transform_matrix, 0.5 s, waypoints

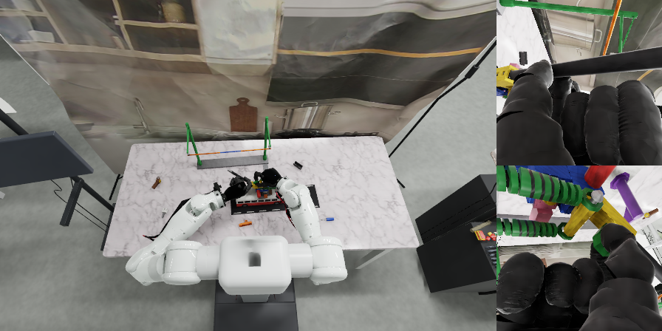R 445 -19 198, -13 81 -57, -99 -12 5, 8, tips 11 -153 191, -3 -156 181, -12 -132 120, 20 -127 119, 24 -145 107. L 428 36 246, 72 -29 -63, 13 -84 53, 8, tips -4 149 203, -2 159 187, -15 134 118, 3 130 110, 11 131 104. Camera -185 2 1382, 52 1 -85, -2 -100 -2
right matrix: 0.028 -0.991 -0.129 0.445 -0.574 -0.122 0.810 -0.019 -0.819 0.051 -0.572 0.198; gripper: 0.008; thumb: 0.011 -0.153 0.191; index: -0.003 -0.156 0.181; middle: -0.012 -0.132 0.120; ring: 0.020 -0.127 0.119; little: 0.024 -0.145 0.107
left matrix: 0.685 0.131 0.717 0.428 0.464 -0.837 -0.291 0.036 0.562 0.532 -0.634 0.246; gripper: 0.008; thumb: -0.004 0.149 0.203; index: -0.002 0.159 0.187; middle: -0.015 0.134 0.118; ring: 0.003 0.130 0.110; little: 0.011 0.131 0.104

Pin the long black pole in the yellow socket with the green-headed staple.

right matrix: 0.033 -0.993 -0.115 0.445 -0.573 -0.113 0.812 -0.015 -0.819 0.039 -0.572 0.196; gripper: 0.000; thumb: 0.010 -0.153 0.191; index: -0.003 -0.156 0.182
left matrix: 0.685 0.131 0.717 0.428 0.464 -0.837 -0.290 0.036 0.562 0.532 -0.634 0.245; gripper: 0.000; index: -0.002 0.159 0.188; ring: 0.003 0.130 0.109
